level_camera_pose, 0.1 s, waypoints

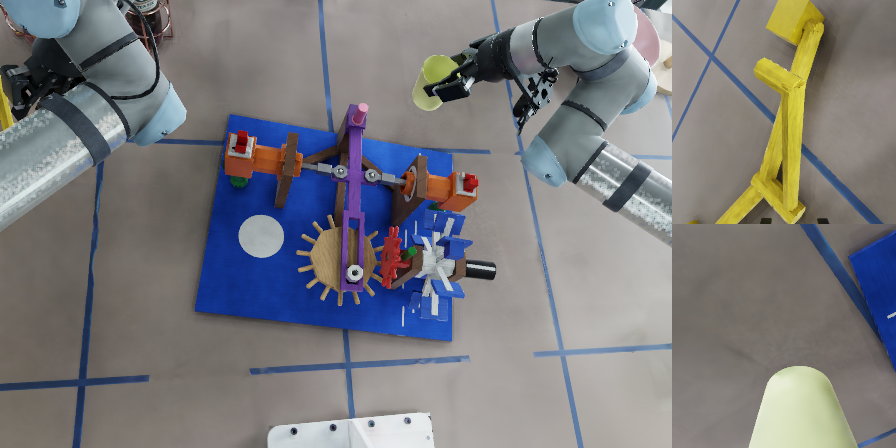R 343 734 566, -41 87 28, -57 0 -82, 76. L -307 753 424, -52 80 -31, 58 60 56, 34. Camera 850, 19 92 34, 98 -20 0
R586684391459587528443500418076 L423688356448580469558560556034

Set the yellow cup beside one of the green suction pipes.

R578664379459587528443500418036 L423688356448580469557559556034
